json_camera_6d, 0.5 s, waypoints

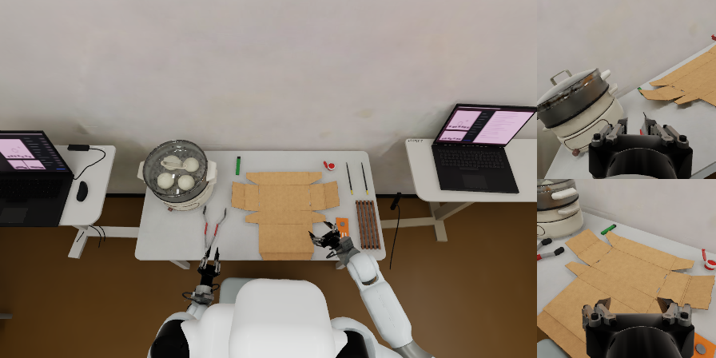R 210 210 1272, -39 -30 87, 84 -50 20, 81. L -238 301 1269, 8 -77 63, 86 37 35, 31. Camera 1413, 0 -43 -90
{"right": {"position": [0.210, 0.210, 1.272], "rotation": [-0.373, -0.811, -0.450, 0.842, -0.500, 0.203], "gripper": 0.081}, "left": {"position": [-0.238, 0.301, 1.269], "rotation": [0.504, -0.511, -0.696, 0.860, 0.373, 0.349], "gripper": 0.031}}

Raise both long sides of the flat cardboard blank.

{"right": {"position": [0.159, 0.137, 1.335], "rotation": [-0.749, -0.542, -0.380, 0.451, -0.838, 0.307], "gripper": 0.080}, "left": {"position": [-0.112, 0.347, 1.302], "rotation": [0.756, -0.123, -0.642, 0.492, 0.754, 0.435], "gripper": 0.030}}
